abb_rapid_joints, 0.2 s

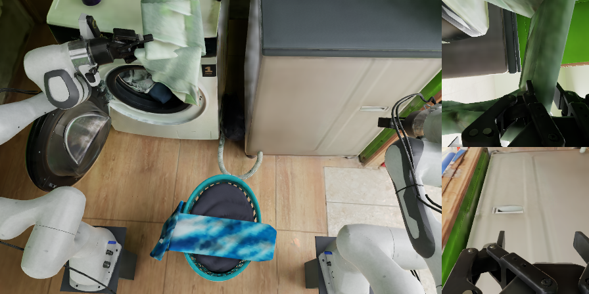R joints -4 -63 -7 -160 -3 127 -8, 353 -517 811, 52 0 -86, 1 100 1, 88. L joints -99 -84 70 -140 20 166 144, 517 223 940, 30 -95 0, -9 -2 100, 28. Camera -146 -19 1693, 41 2 -91, 5 -100 0
T_ROB_R: MoveAbsJ [-4.4,-63.5,-6.9,-159.6,-2.7,127.4,-8.1], vmax, fine, tool0;
T_ROB_R: g_MoveTo 87.6;
T_ROB_L: MoveAbsJ [-99.3,-84.4,69.8,-140.4,20.3,166.1,144.0], vmax, fine, tool0;
T_ROB_L: g_MoveTo 28.4;

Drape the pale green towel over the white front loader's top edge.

T_ROB_L: MoveAbsJ [-98.6,-84.4,72.7,-143.1,19.6,166.0,143.9], vmax, fine, tool0;
T_ROB_L: g_MoveTo 0.2;
